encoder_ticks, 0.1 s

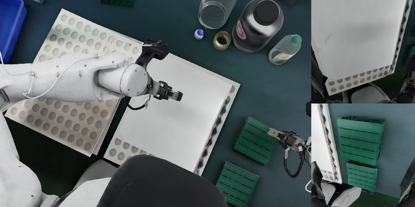R joints -2 -13 -5 -108 19 27 54, 393 -293 153, 20 30 -93, 0 -95 -31, 120. L joints 27 -43 -17 -113 -17 53 -42, 381 90 148, 20 -36 -91, 0 -93 37, 120. Camera 181 18 1255, 14 6 -99, 41 -91 0
2021,1896,1995,819,2268,2351,2662,120,2351,1563,1856,765,1853,2648,1571,120

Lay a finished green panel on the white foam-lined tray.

2024,1895,1996,821,2273,2352,2675,108,2330,1488,1866,802,1851,2682,1560,108
